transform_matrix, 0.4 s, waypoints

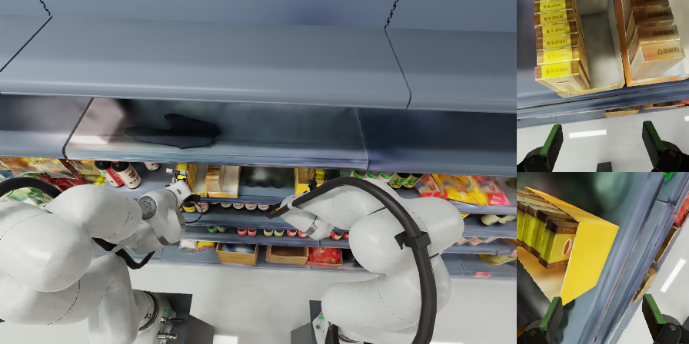R 479 -274 114, 53 0 -85, -79 -36 -50, 85. L 437 273 148, 58 -5 -82, -9 -100 0, 86. Camera -85 -46 1133, 55 2 -83, 5 -100 1
right matrix: 0.301 -0.791 0.532 0.479 -0.934 -0.357 -0.004 -0.274 0.193 -0.496 -0.847 0.114; gripper: 0.085
left matrix: 0.813 -0.088 0.576 0.437 -0.071 -0.996 -0.052 0.273 0.579 0.002 -0.816 0.148; gripper: 0.086

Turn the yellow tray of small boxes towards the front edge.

right matrix: 0.298 -0.790 0.536 0.481 -0.934 -0.357 -0.007 -0.273 0.197 -0.498 -0.844 0.114
left matrix: 0.804 -0.102 0.586 0.450 -0.081 -0.995 -0.061 0.271 0.589 0.002 -0.808 0.158
